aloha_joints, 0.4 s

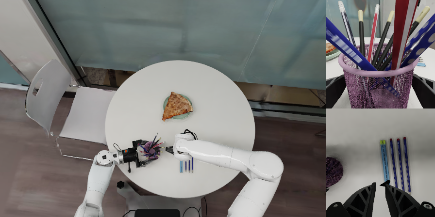R joints -2 -49 -15 -111 159 7 -72, 388 -87 127, 18 2 -98, -14 -99 -5, 18. L joints 78 -68 -74 -62 -18 -17 -70, 417 64 52, 23 -96 -16, -97 -24 0, 86. Camera 43 -29 1296, 46 2 -89, 1 -100 -2
[1.369, -1.184, -1.298, -1.090, -0.305, -0.301, -1.229, 0.80, -0.041, -0.861, -0.260, -1.943, 2.777, 0.128, -1.256, 0.17]

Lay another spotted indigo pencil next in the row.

[1.369, -1.184, -1.298, -1.090, -0.305, -0.301, -1.229, 0.42, -0.003, -0.994, -0.143, -2.167, 2.838, -0.386, -1.365, 0.17]
